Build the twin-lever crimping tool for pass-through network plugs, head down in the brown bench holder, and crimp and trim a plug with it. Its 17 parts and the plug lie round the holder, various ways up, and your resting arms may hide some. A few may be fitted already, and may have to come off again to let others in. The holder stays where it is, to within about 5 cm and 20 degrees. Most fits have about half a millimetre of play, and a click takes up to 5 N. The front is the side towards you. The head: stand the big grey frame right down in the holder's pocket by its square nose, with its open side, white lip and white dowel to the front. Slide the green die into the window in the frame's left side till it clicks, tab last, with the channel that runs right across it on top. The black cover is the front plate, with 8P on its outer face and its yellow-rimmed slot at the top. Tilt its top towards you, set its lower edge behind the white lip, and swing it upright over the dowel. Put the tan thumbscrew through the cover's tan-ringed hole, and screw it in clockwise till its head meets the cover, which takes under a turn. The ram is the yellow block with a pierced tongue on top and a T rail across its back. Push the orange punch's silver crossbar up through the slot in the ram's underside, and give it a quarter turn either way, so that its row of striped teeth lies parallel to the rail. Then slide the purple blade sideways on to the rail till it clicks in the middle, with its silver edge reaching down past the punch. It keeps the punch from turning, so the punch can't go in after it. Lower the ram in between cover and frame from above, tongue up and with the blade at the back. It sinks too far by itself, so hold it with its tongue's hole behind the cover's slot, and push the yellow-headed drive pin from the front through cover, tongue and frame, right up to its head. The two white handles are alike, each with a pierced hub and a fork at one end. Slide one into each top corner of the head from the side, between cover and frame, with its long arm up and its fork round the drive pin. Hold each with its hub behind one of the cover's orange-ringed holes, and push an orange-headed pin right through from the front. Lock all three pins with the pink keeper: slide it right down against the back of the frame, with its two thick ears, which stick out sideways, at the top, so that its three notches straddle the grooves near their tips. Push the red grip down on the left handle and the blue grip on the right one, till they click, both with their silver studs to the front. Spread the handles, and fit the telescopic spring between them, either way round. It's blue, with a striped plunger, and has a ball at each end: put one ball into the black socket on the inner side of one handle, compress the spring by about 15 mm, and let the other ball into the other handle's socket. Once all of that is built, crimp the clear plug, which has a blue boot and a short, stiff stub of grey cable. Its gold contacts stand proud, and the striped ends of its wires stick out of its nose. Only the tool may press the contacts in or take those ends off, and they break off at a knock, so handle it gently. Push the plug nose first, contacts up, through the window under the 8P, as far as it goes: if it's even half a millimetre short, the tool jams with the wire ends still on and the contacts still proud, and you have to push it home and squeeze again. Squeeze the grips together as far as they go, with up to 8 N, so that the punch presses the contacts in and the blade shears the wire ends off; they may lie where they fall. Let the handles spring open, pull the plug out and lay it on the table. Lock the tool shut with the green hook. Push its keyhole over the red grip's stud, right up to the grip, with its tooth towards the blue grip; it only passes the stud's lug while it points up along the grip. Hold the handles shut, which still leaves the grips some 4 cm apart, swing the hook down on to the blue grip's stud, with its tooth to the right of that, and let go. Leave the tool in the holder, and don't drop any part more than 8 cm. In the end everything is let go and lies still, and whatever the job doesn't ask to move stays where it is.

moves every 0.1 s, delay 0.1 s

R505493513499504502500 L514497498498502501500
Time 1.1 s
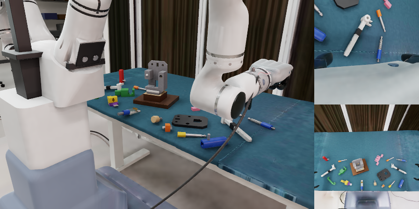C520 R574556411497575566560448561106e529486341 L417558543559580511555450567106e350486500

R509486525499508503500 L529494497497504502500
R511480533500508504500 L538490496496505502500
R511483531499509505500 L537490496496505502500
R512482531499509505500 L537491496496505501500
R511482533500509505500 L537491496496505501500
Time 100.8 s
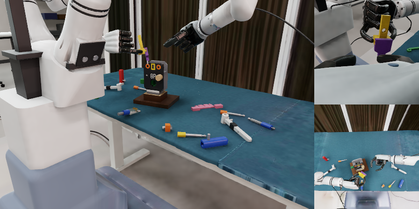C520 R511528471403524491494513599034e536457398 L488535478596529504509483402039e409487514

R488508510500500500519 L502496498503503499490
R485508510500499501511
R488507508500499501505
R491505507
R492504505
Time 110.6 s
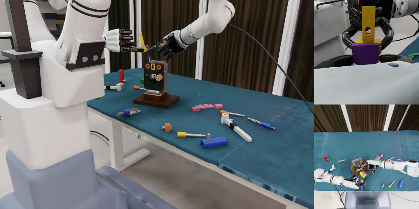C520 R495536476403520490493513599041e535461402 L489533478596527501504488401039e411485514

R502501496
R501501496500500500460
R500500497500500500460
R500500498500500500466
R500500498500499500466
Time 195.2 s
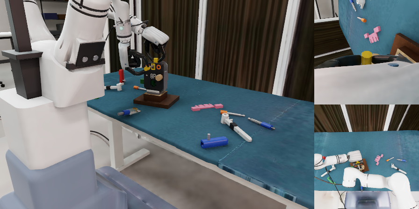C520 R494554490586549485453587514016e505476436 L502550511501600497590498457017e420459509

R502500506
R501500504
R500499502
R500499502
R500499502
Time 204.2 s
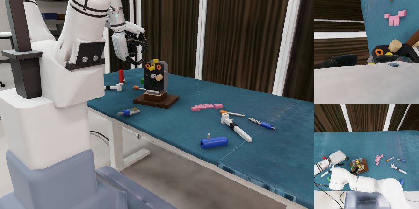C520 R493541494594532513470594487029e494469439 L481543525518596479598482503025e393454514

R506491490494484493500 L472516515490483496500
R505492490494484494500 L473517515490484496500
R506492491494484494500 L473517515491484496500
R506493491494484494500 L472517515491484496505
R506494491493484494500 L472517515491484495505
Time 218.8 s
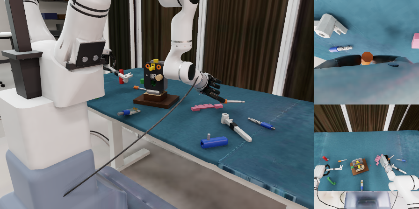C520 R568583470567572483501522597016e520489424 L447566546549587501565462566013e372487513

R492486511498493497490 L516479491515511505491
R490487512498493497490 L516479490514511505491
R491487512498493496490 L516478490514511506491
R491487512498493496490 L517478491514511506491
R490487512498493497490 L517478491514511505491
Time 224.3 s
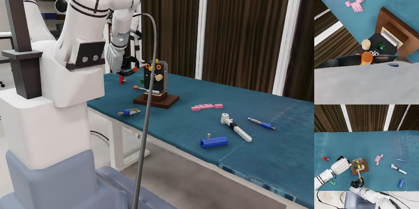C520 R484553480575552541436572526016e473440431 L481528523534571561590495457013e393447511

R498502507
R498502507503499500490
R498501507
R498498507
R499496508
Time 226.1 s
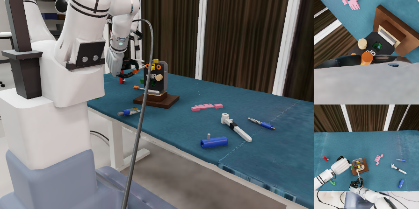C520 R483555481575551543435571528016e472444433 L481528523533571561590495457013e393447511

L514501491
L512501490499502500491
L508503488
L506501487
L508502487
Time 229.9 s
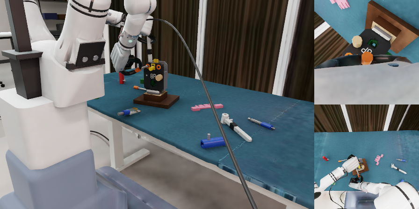C520 R485555487566561544425562525016e489443432 L495531514534572560589495455013e405451512

R502500504
R502501505
R502500504
hold
hold
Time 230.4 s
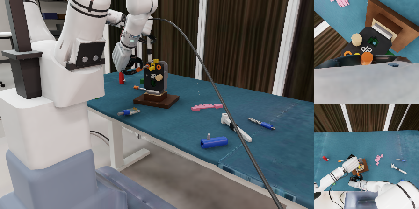C520 R486555489565561544425562524016e490443432 L495531514534572561589495455013e405451512

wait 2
R502500503
R503500506
R502500505
R502500504
R502500506
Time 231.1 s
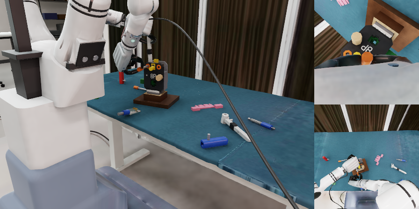C520 R487555490566561544425562525016e491444432 L495531514534572561589495455013e405451512

R502500504
hold
hold
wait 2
R501499503
R503499506
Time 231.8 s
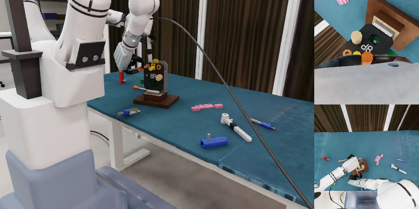C520 R488555492565561544425562524016e491444432 L495531514534572561589495455013e405451512

R503499506
R503499506
R503499507
R503499506
R502499504
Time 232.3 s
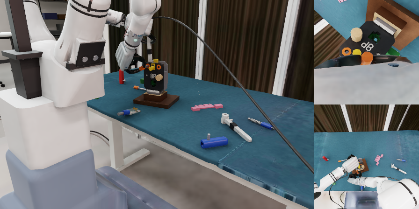C520 R489555494565561544425562524016e493444432 L495531514534572561589495455013e405451511

R501499502
hold
hold
R502499504
R503499507
R503499507
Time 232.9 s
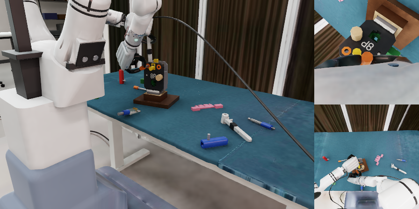C520 R489555495565562544425562524016e493445432 L495531514534572561589495455013e405451511

R503500507
R503500508
R503500508
R502499505
R501499502
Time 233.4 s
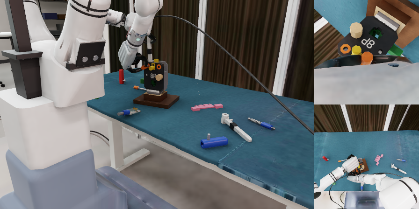C520 R491555498565561544425562524016e494446432 L495531514534572561589495456013e405451511

hold
hold
R502500504
R503500506
R503499508
R503499506
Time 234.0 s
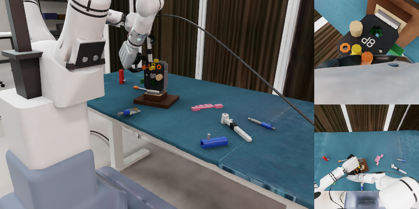C520 R491555500565562544425562524016e495446432 L495531514534572561589495456013e405451511

R502499505
R502499504
R502499504
R502499504
R502499504
R502499504
R502499504
R502499504
R502499504
R502499504
R502499504
R502499504
R502499504
R502499504 L500500499501500500519
R502499504 L501500499501500500519
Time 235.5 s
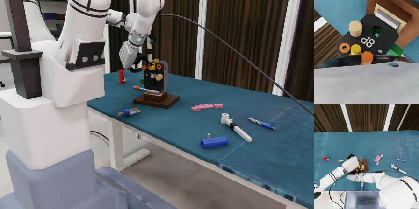C520 R491555500565562544425562524016e495446432 L495531514534572561590495456013e405451511

R502499504 L501500499500500500514
R502500502 L500499502500500500505
R502500502 L500498503
R502500502 L501498504
R502500502 L500499503
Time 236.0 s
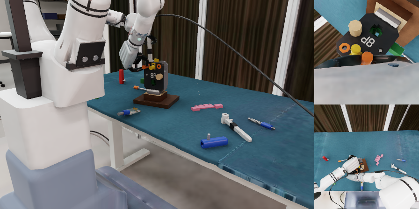C520 R491555501565562544425562524016e495446432 L495531513534572560589496455021e405451511

R502500502
R502500502
R502500502
R502500502
R502500502
R502500502
R502500502
R502500502
R502500501
R502500501
R502500501
R502500501
R502500501
R501500500
R500500498
R500500497
R499501496
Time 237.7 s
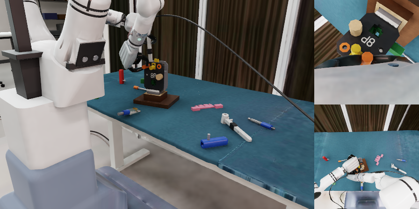C520 R492555500565561544425562525016e495446432 L495531514534572561589496455021e405450511

R498501497
R498501498
R499501498
R499501498
R499501499
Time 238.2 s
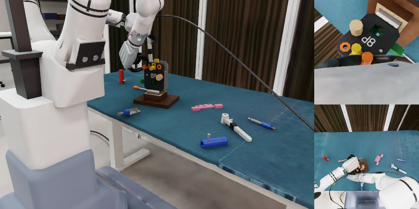C520 R492555500566561544426562525016e495446432 L495531514534572561589496455021e405450511

R499500499
hold
R499500499499500501517 L496490491
R499500499499500501517 L491480482
R491493494500500500512 L487481483499499499500
R485486489500500500505 L484487490497497498500
R484488488500499499500 L479498499495495498500
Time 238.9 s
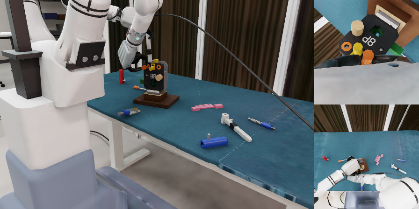C520 R489553498565561544425562524021e493444431 L491525509534572561590495456021e402446510

R487493489501497498500 L475504506493493498500
R490500487500495497496 L476508510492492499500
R491502488500494496500 L479508512493492498500
R494504491501492495500 L479510517491491497500
R496506492501491495500 L476513521489489497500
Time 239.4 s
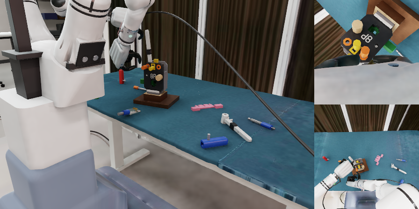C520 R484551492565556551428566519021e488441430 L480527513529578555594487469021e395448511

R499506494500493496500 L482510518493492498500
R499507496500490494486 L483512518492491498500
R500508497501486491487 L481515521489489497500
R501506497501491494500 L486511516492492498500
R502506498500493496496 L490513515492492497500
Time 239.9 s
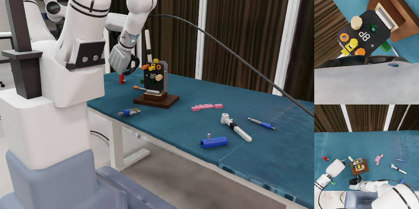C520 R483553490560547564434574508005e487443432 L470533523524586545597479489021e389453513

R503506500500490494500 L492517518489489496500
R511508507501488492500 L493523522487486496500
R516508513501488492500 L498523520487486496500
R512506508500493496500 L501525519487487496500
R504503501 L503525519487487496500
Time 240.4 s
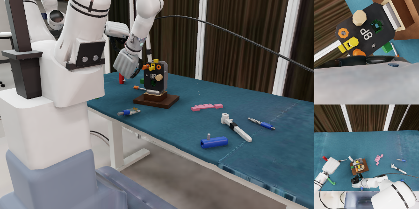C520 R487556494553539575442581498000e488446433 L466543533521592531595473515021e388461516

R500502498 L503526518487487496505
L504525517486487496505
L504526517486487496505
L504526518487487496505
L504527518487487496505
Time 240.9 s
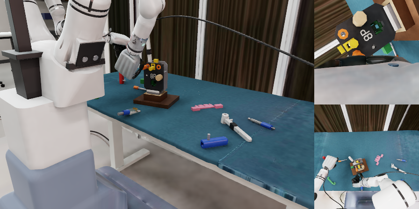C520 R488556494552540576442581497000e489447434 L467556543523596514586474544023e390470517

L504526518487486496505
L504526518487486496505
L505526517486487496505
L505526517486487496505
L504525518487487496500
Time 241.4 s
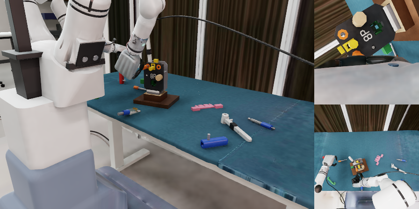C520 R488556494552540575442581497000e489447434 L468570553528596497570482569026e393479518

L504515509492493497500
L504513507493494498505
L504515509492492497505
L504516510492492497500
L505509504495496499500
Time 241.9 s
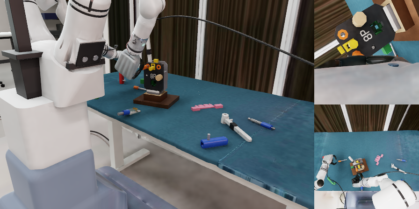C520 R488556494552540575442581497000e489447434 L468578560535593487557490582028e396485517

L504507504496496499500
L505507504496496498500e501508498
L504508504495496498500
L502507503495497499500
L502506503496497499500
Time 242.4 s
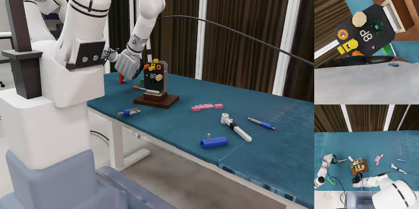C520 R488556494552540575442581497000e489447434 L469582563537591482551496586028e397488516

L503506503497497498500
L504506502497497498500
L503505501497498499500
L503502500
L504500499
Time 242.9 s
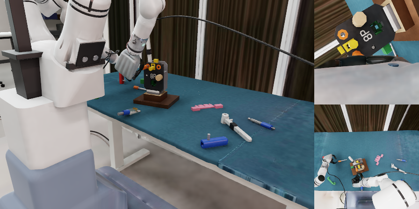C520 R488556494552540575442581497000e489447434 L469585565539590480547499588028e398490516

L504499498
L503500498
L503499498
L503499498
L503500498
L502500499
hold
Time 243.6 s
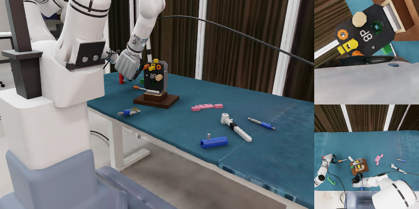C520 R488556494552540575442581497000e489447434 L470585565540589479547500588028e399490516

hold
hold
R502500504
R504500508
R504500509
R503500507
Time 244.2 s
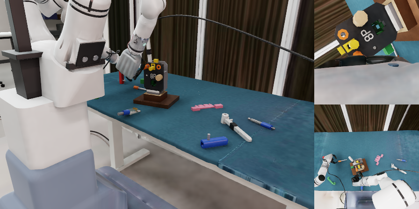C520 R489556496552540575442581497000e489447434 L470585565540589479547500588028e399490516

R503500507
R503500507
R502500506
R502500505
R502500506
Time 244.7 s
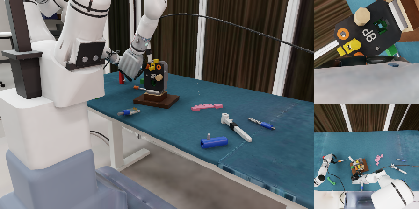C520 R490556499552540575442581497000e489449435 L470585565540589479547500588028e399490516

R503500506
R501499504
hold
hold
hold
